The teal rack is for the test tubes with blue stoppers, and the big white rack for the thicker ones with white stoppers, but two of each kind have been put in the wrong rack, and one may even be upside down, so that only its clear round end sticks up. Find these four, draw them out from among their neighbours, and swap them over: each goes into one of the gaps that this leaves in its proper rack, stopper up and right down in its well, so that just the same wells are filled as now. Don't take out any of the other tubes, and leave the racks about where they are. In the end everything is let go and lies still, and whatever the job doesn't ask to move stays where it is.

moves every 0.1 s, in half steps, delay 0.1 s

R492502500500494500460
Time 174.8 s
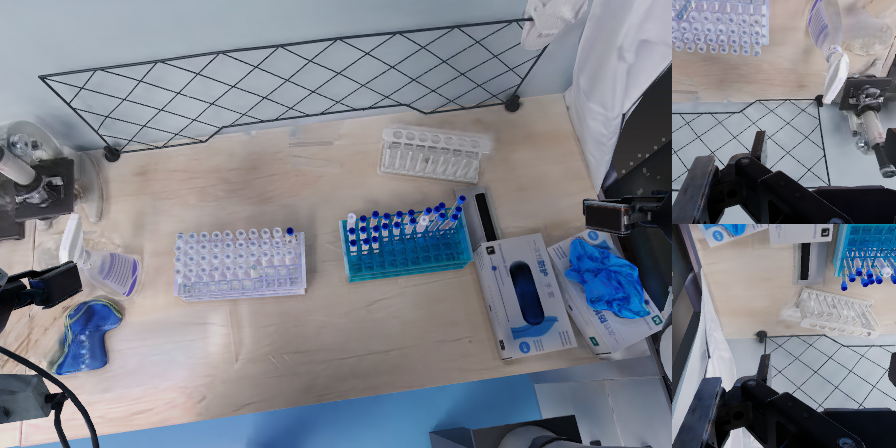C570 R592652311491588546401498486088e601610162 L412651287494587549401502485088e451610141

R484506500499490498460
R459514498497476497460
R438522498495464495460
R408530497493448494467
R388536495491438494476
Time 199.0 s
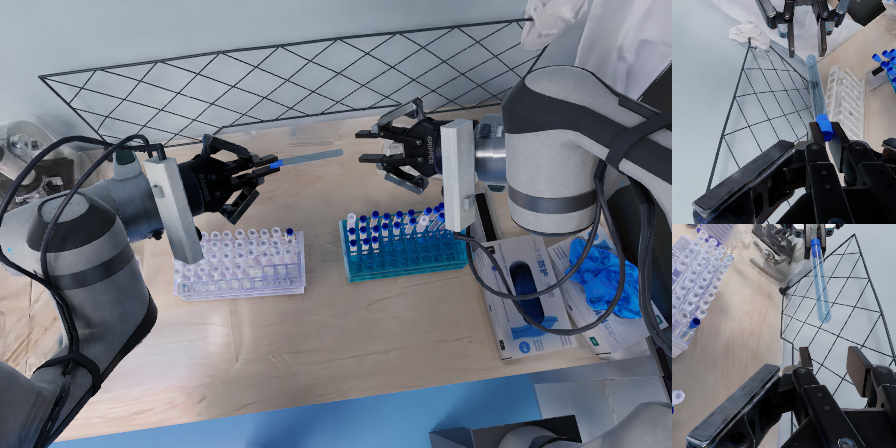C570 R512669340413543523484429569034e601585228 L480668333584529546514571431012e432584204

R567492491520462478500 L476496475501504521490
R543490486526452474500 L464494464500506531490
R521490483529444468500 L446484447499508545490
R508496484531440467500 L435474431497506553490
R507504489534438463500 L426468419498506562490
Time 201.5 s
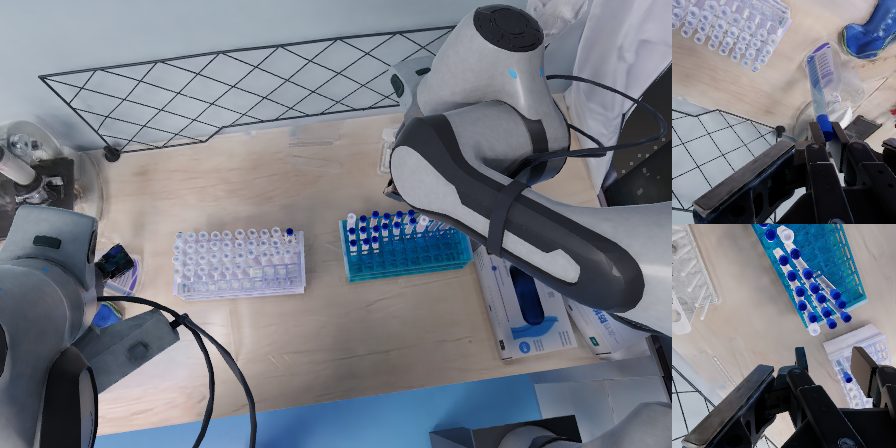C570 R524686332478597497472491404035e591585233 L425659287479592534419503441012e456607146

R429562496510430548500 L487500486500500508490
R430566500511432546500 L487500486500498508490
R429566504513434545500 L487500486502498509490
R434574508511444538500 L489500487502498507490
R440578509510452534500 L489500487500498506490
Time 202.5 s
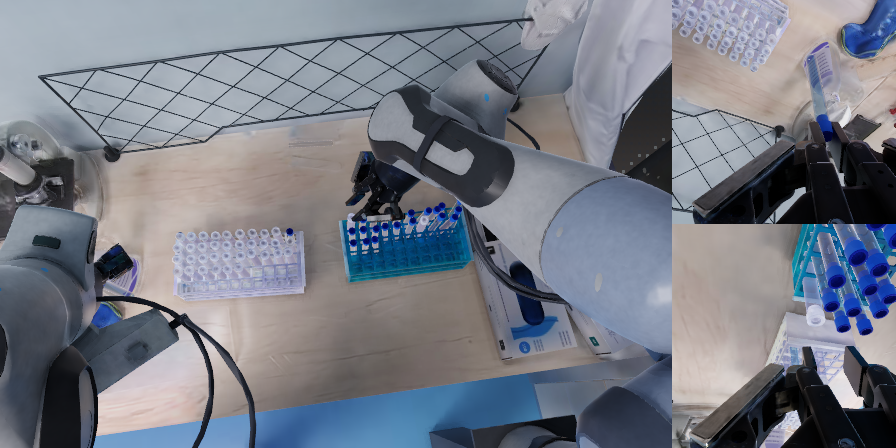C570 R509713330451584479535497406029e570591248 L425659287478592534419502441012e456607146

R482496504503498511500 L489500487502500507490
R482490504503498511500 L491500487502498507490
R482488504503500511500 L495498488
R483488502503500511500 L496498491
R483488502501500511500 L496498493
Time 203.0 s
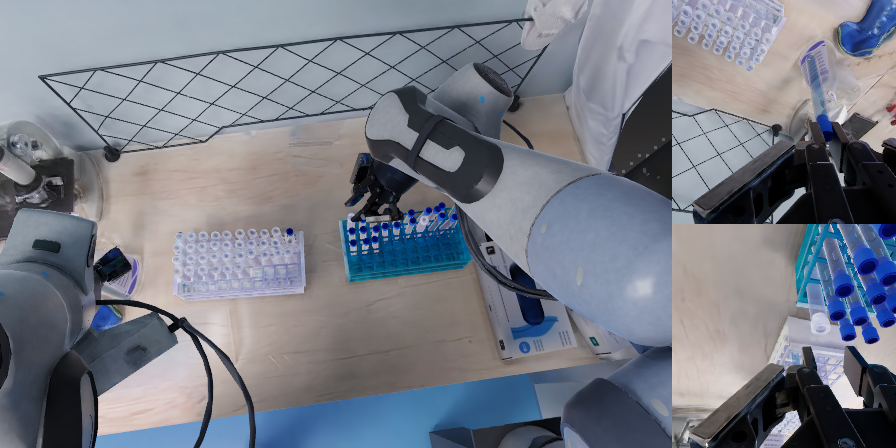C570 R509715331450584479536497407029e568592250 L424659287477591534419501441012e456607145

R484488500501498511500 L498500493
R484488500503498511500 L498500493
R483490502504498509500 L497500495
R483490502504500509500 L497500495
R483490502504500509500 L499500496
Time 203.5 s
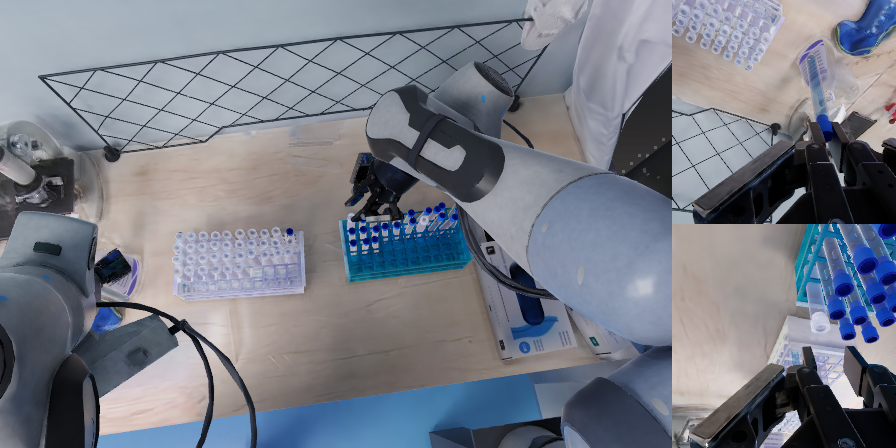C570 R509715331450584478536497407029e568592250 L424659286476591534419501441012e457608145

R483490502504500509500 L499500496
R483490502504500509500
R483490502504500509500
R483490502504500509500
R487492503502500507500
R493494502
R498496501
R498496501
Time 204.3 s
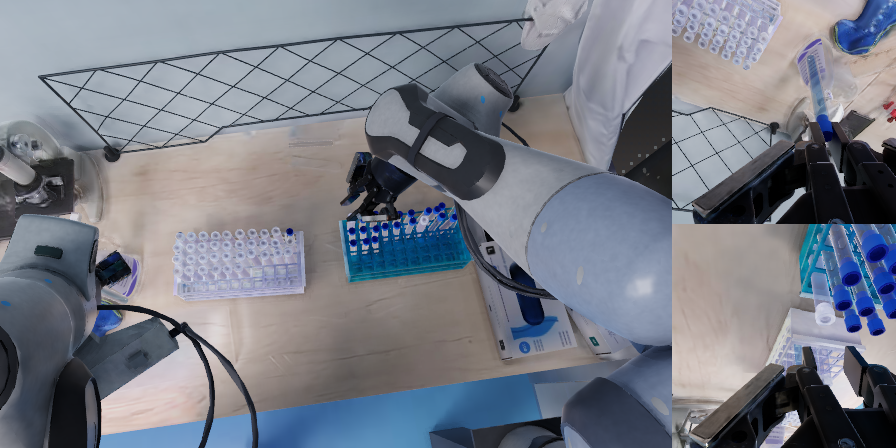C570 R507714331448583479536499407029e568592250 L424659286475591534419500441012e457609144

hold
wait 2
R500504500
R502510501
R502516501
R504524499
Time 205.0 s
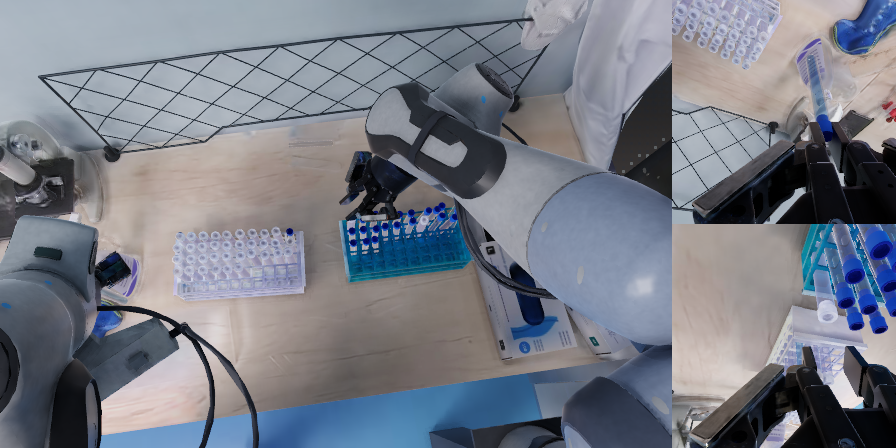C570 R507714331447582479536500407029e568593250 L424659285475590535419500441012e457609144

R504530499
R506528500
R506530500
R504530499
R504524499
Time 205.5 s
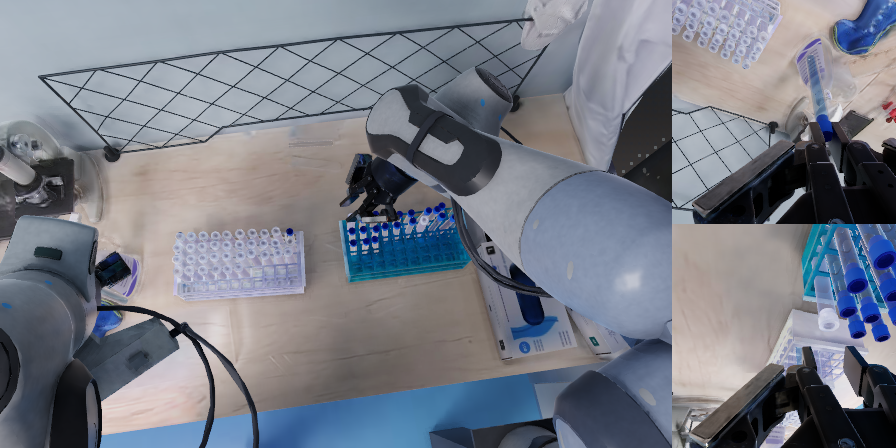C570 R507716331446582479536500407029e567593251 L424659285475590535419500441012e457609144

R504520499
R504516501
R504512501
R504512501
R504512501
R504512501
R504512501
R504510499
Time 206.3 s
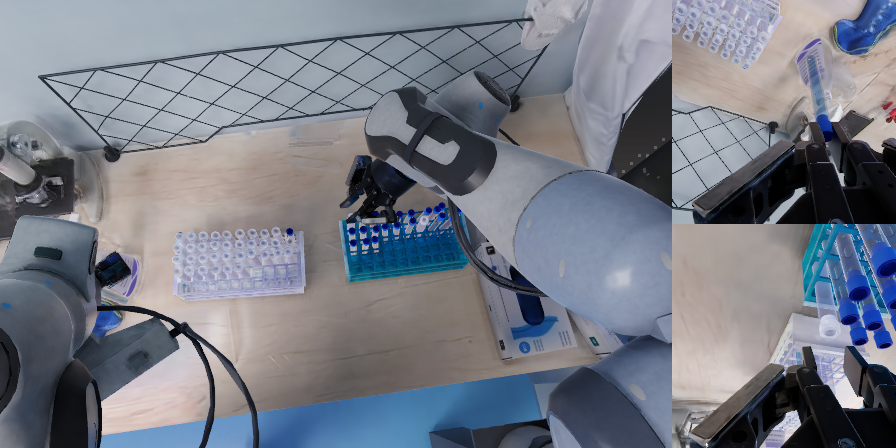C570 R507718331447582479536500407029e566594251 L424659285475590535419500441012e457609144

R502508499
R502504499
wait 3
R502502499
R502506499
R502510499
R503514497
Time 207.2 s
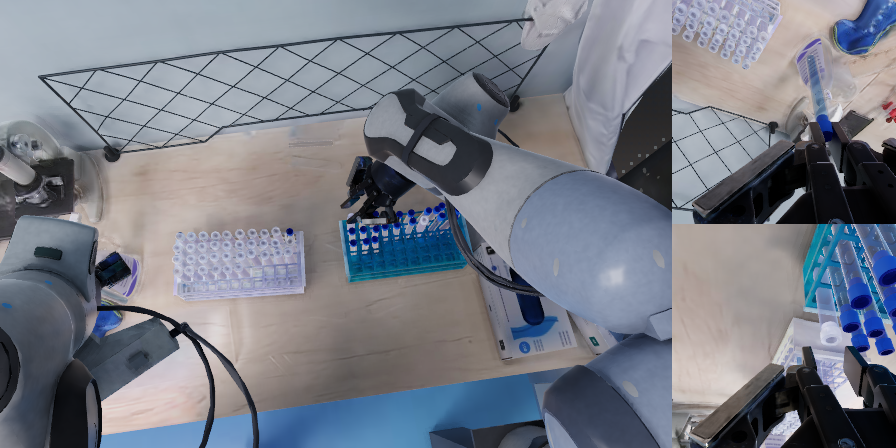C570 R507719331447582479536500407029e566594252 L424659285475590534419500441012e457609144

R503516497
R501518496
R501516498
R501516498
R501510498
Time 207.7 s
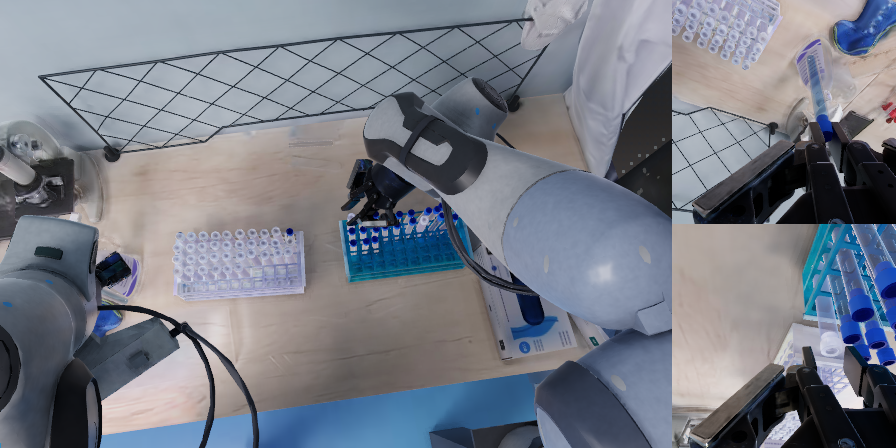C570 R507722331447582479536500407029e565595253 L424659285475591534419500441012e457609144

R500506500
hold
hold
hold
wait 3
R500500500501500502471
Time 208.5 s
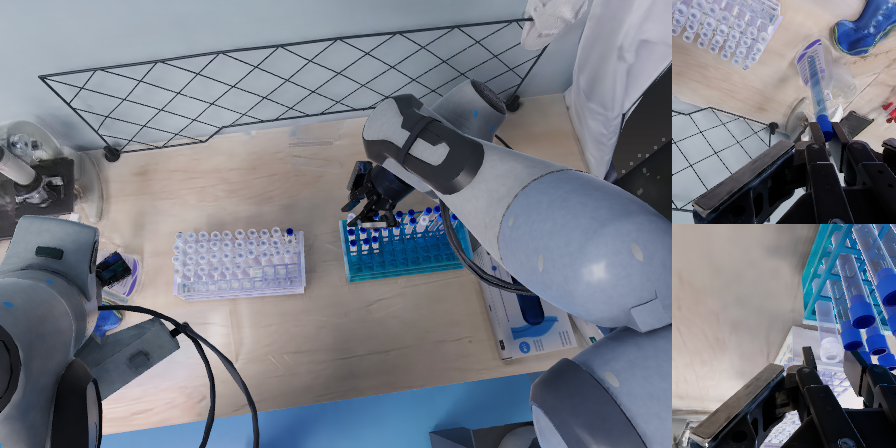C570 R507723331447582479536500407029e564595253 L424659285475591534419500441012e457609144

R500500500501500502471
R502500499500500500472
R502502499500500500485
R501502496500500500485
R501502496500500500485
hold
R503502497
R503502497
R503500497
R503500497
R503500497
R503500497
R503500497
R503500497
R503500497
R503500497
R503500497
R503500497
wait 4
R504494491
R507486487
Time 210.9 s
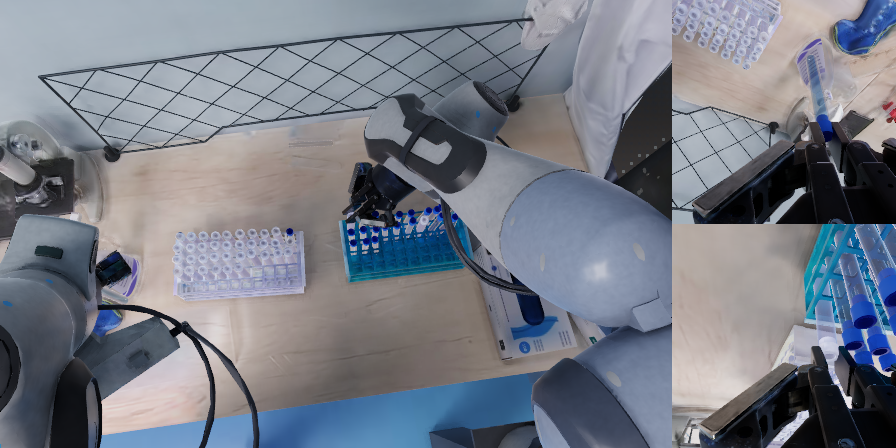C570 R507723331446582480536501407015e565595253 L424659286475590534419500441012e457609144

R508474486
R508462484
R505448489
R503438495
R501432498
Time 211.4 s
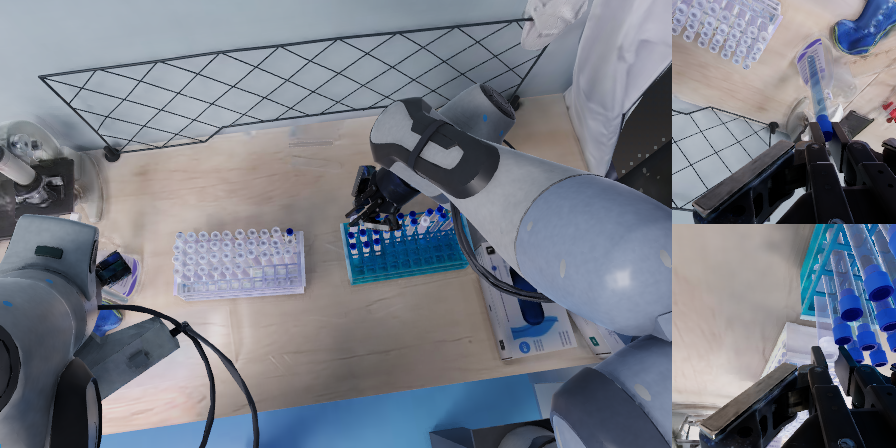C570 R509721329446582480536501407015e567594251 L424659286475590534419500441012e457609144

R500432500
R500434500
R499434498
R498426499
R496416501
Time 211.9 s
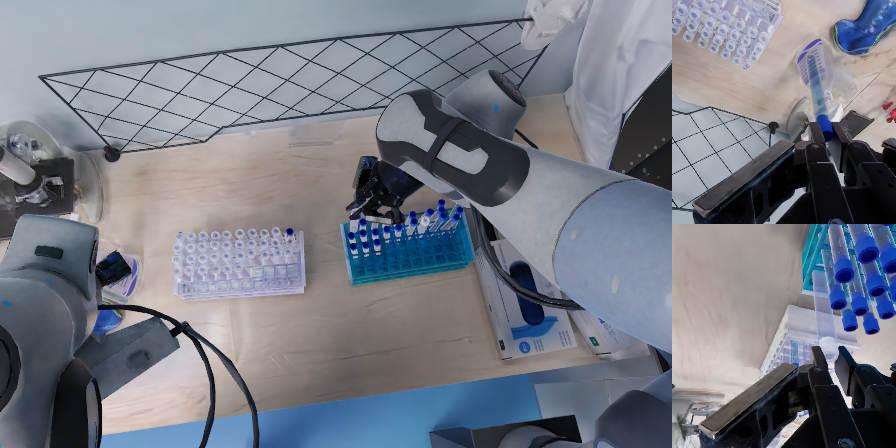C570 R509711329446582481536503407015e573590247 L424659286475590534419500441012e457609144

R495400505
R492386508
R483382508496496499490
R474382506496494499490
R444410483494480498490
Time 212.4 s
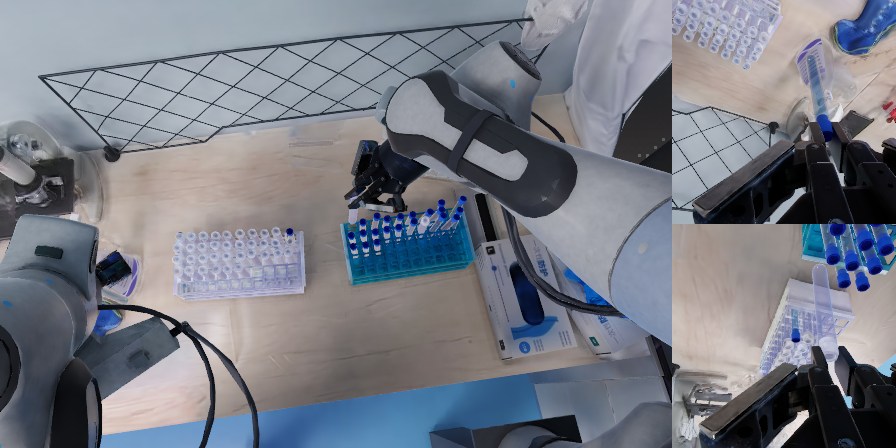C570 R508696329445581481537503407015e579588242 L424659286475590534419500441012e457609144

R415440463495468497490
R384468445497456495490
R367486438498450493490
R359498440500444494490
R359506447500442494490
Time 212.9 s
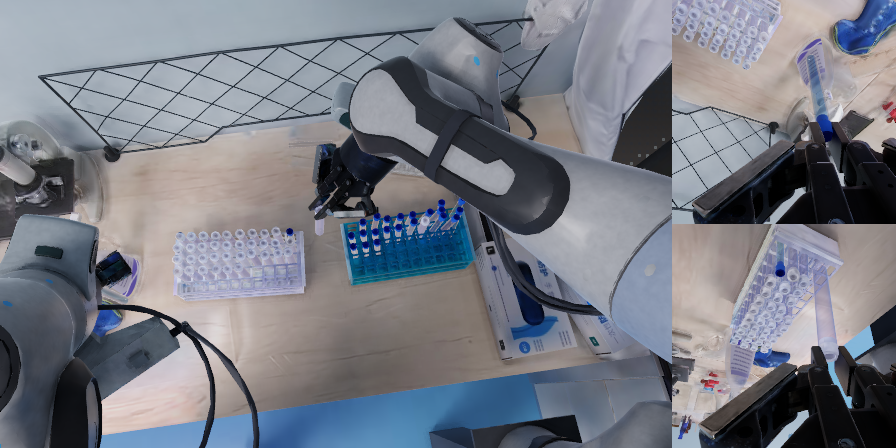C570 R491686318448579468555503417015e578588241 L424659286475590534419500441012e457609144

R365506454500444494490
R372506460500448494490
R396508473501456496490
R416512480501464496490
R448518495502476494490
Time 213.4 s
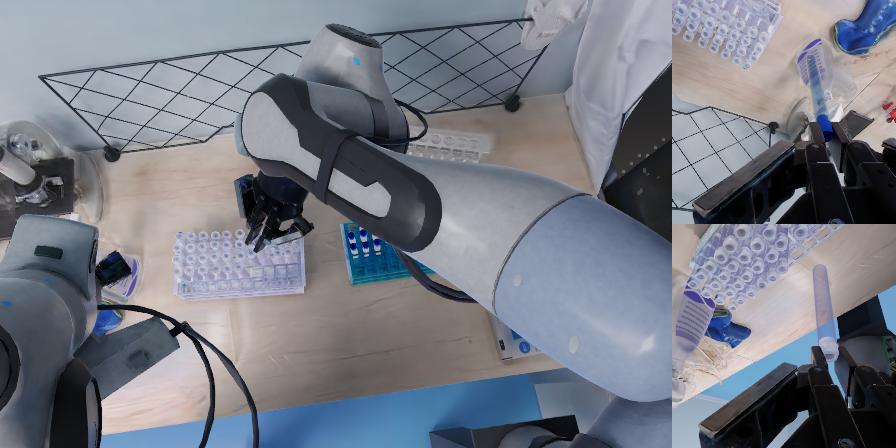C570 R469687306460579454578504437015e564593246 L424659286475590534419500441012e457609144

R472522505500486494490
R487514509500492494490
R493506511500494494490
R494498509499494496490
R493494511499494496490
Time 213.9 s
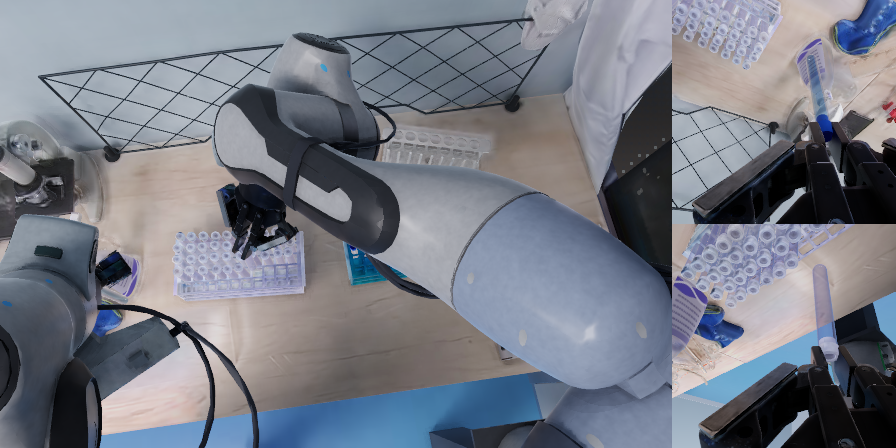C570 R465691304463580452582503442015e559596248 L424659286475590534419500441012e457609144

R493494511499494496490
R494494509499496496490
R496496509499496496490
R496496509499496496490
R496496509499496496490
R496496509499496496490
R496496509499496496490
R496498509499496496490
R497500510500496494490
R497502510
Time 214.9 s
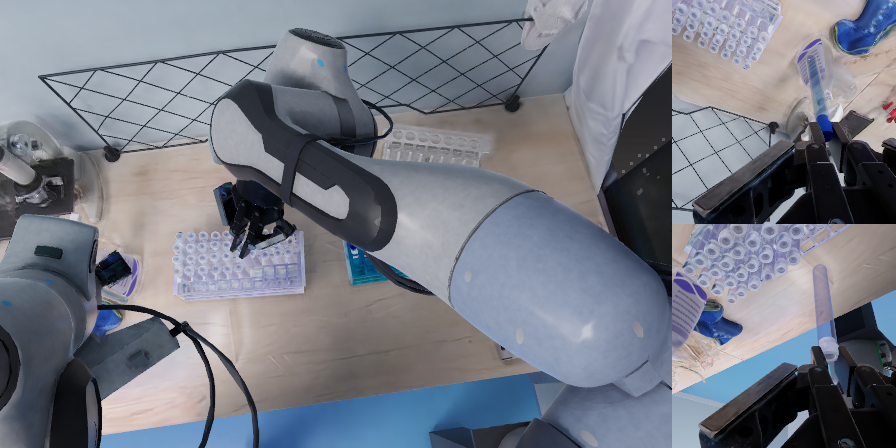C570 R464690305464579451583503444015e558596249 L424659286475590534419500441012e457609144

R498502506
R499502504
hold
hold
hold
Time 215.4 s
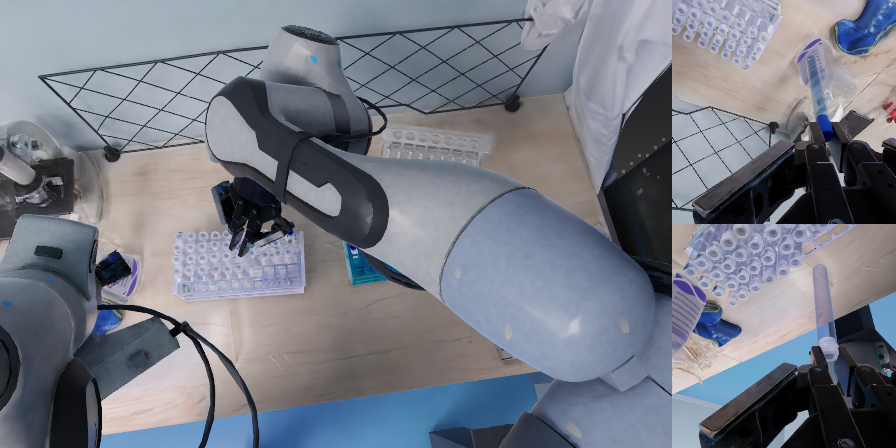C570 R463690305465580451583503445015e557597250 L424659286475590534419500441012e457609144

hold
hold
hold
hold
hold
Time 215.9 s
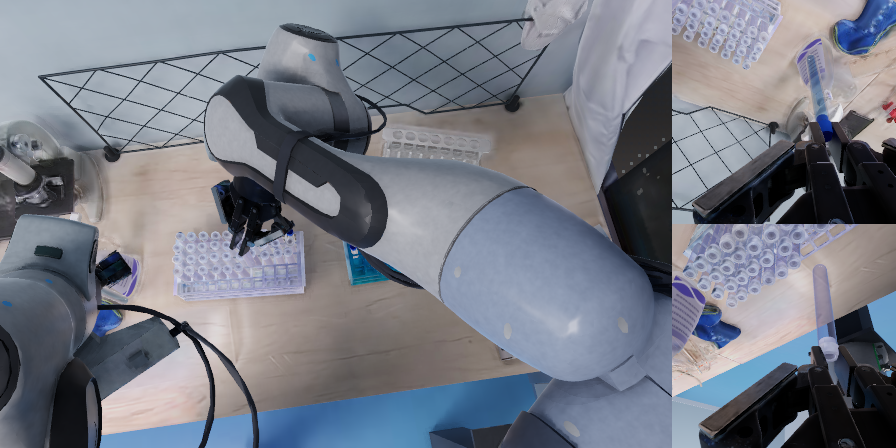C570 R464690306466580451583501445015e557597250 L424659286475590534419500441012e457609144

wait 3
R500504500502500501490
R500508500504500501490
R500518500506500500490
R498528499511502499490
R498536499510502501490
R499542498508502500490
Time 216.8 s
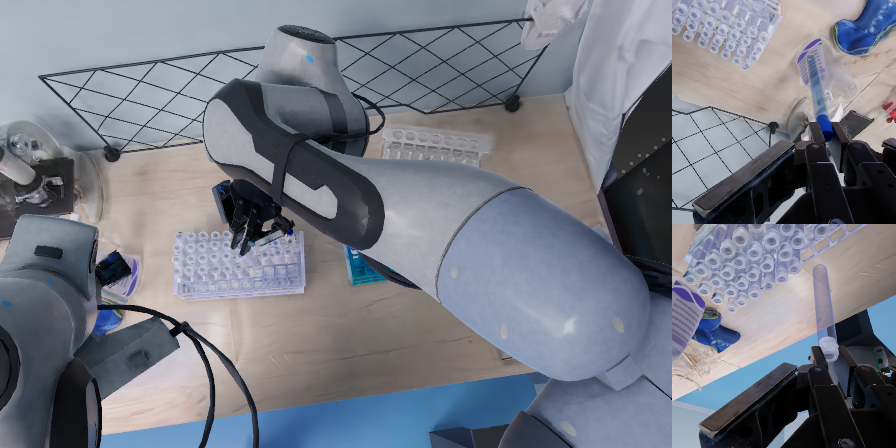C570 R464691306467581452583501445015e556597250 L424659286475590534419500441012e457609144

R502544494
R503546497
R501546496
R499544496505500505490
R497534495505498505490
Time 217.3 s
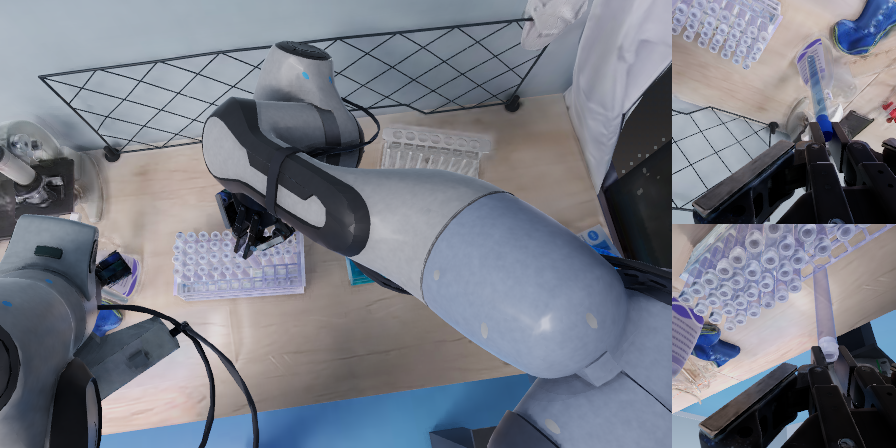C570 R464698307468583454583500444015e555599250 L424659286475590534419500441012e457609144

R496528493502498507490
R496524493502500507490
R496518493502500507490
R494518492502500509490
R494520492502500509490
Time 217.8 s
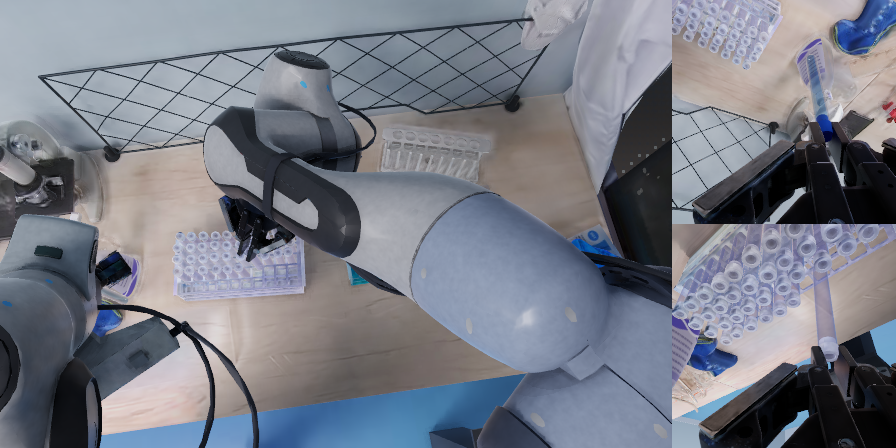C570 R464703307470583454583500444015e553600251 L424659286475590534419500441012e457609144

R494518492502500509490
R494518492502502509490
R491518494502502509490
R491514494502502509490
R492510492501500511490
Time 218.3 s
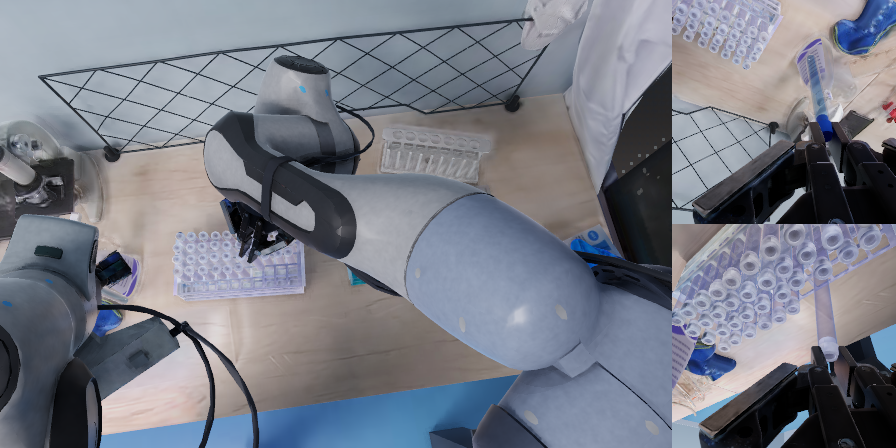C570 R465705307470584454583499445015e553600251 L424659286475590534419500441012e457609144

R492508492501500511490
R492506492501502511490
R492504492501502511490
R492504492501502511490
R492504492501502511490
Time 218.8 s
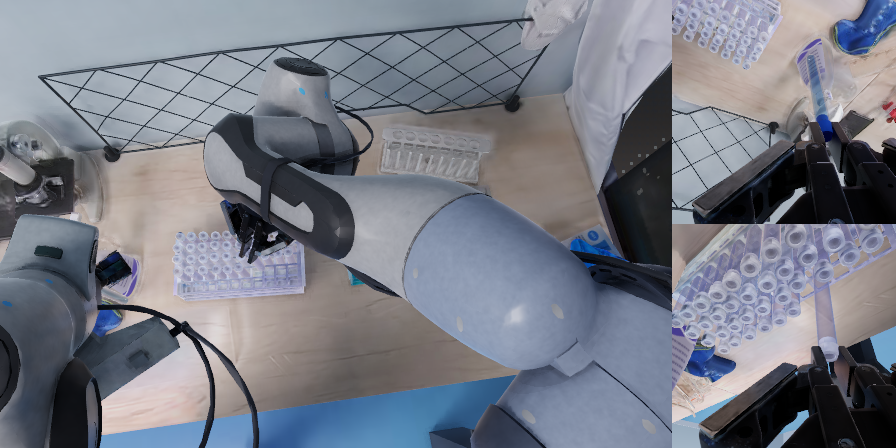C570 R464706307470584454583500445015e552600252 L424659286475590534419500441012e457609144

R494504492501502511490
R494504492499502510490
R494504492499502510490
R492502492499502510490
R492502492499502510490
R492502492499502510490
R490504491499502510490
R488504489499502510490
R488506489501502511490
R488506491502502509490
R492504492500502508490
R494502492500502508490
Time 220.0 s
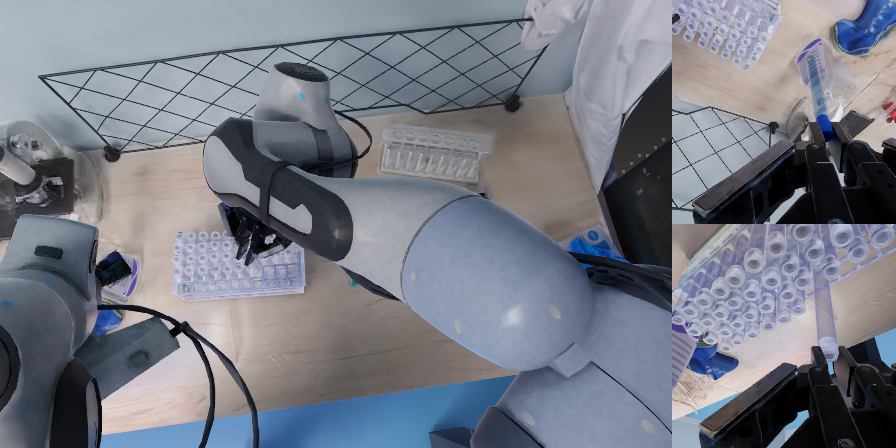C570 R463706306468583455583501445015e552600251 L424659286475590534419500441012e457609144

R495500495500502508490
R497500497500502506490
R497500497500502506490
R497500497500502506490
R497500497500502506490
R497500497500502506490
R497500497500502506490
R499500496
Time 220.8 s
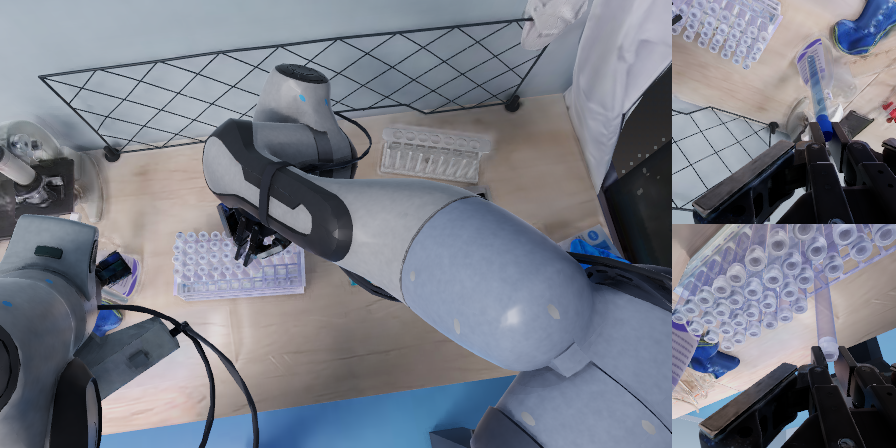C570 R462707306467583455583502444015e552600251 L424659286475590534419500441012e457609144

R502498494
R503496495
R502494494
R501492496
R501492496
R505492497
R507494498
R509496498
R509500498
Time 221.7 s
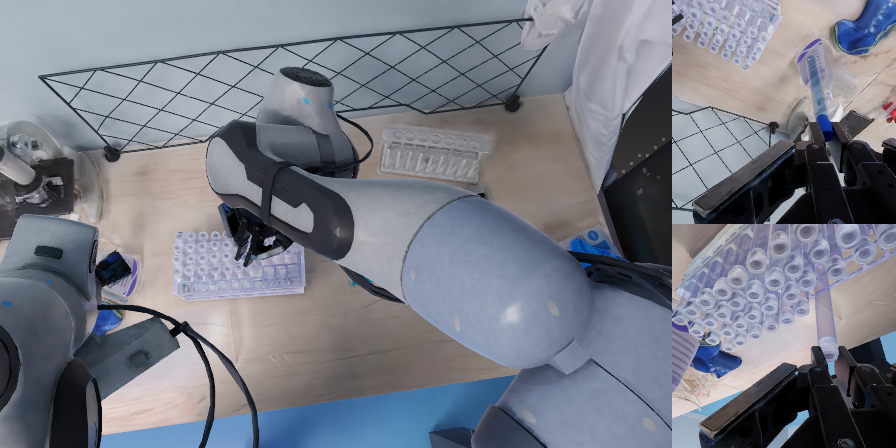C570 R462708306466583455583503444015e552600252 L424659286475590534419500441012e457609144

R507504496
R503506495
R502510494
R501512496
R501518498
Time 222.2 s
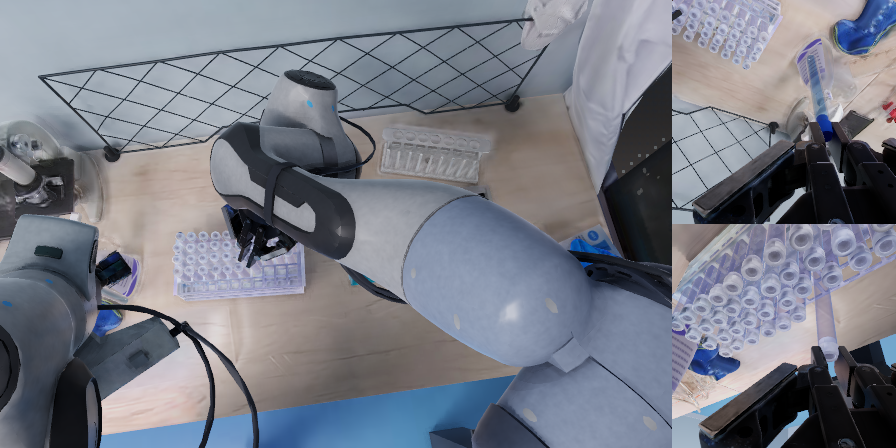C570 R463709306466582455583503444015e552601252 L424659286475590534419500441012e457609144

R500522500
R498526499
R498530501
R496530501
R496530501
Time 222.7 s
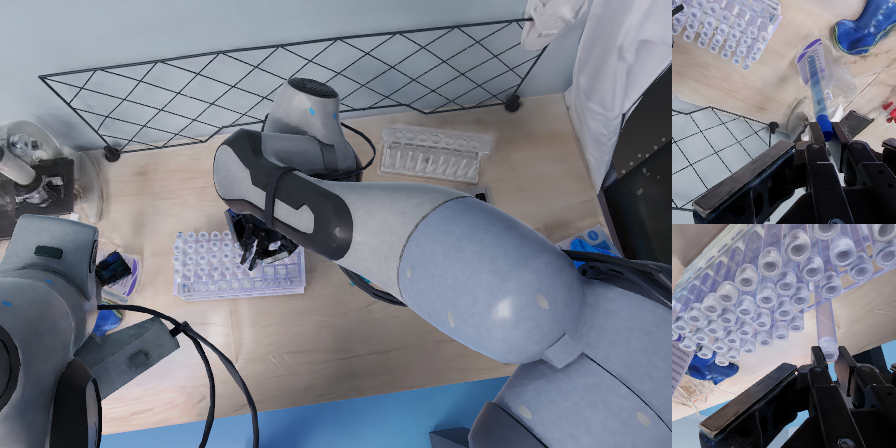C570 R464713305466582455583504444015e552601252 L424659286475590534419500441012e457609144

R498522501
R498520501
R498518501
R498516501
R498516501
